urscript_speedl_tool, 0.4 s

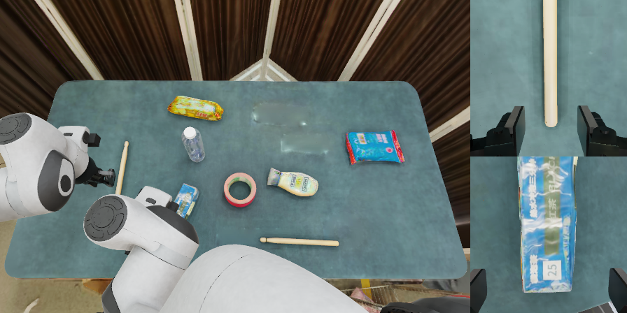R -193 726 62, -1 100 1, 93 1 -37, 85. L -375 722 207, 1 100 0, 100 -1 0, 38. Camera 847, 1 93 37, 100 -1 0

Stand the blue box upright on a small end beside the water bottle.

speedl(in_tool([-0.002, 0.000, 0.022, 0.00, 0.00, -0.02]), a=5) # right
rq_move(0) # right
speedl(in_tool([0.000, 0.000, 0.000, 0.00, 0.00, 0.00]), a=5) # left
rq_move(140) # left
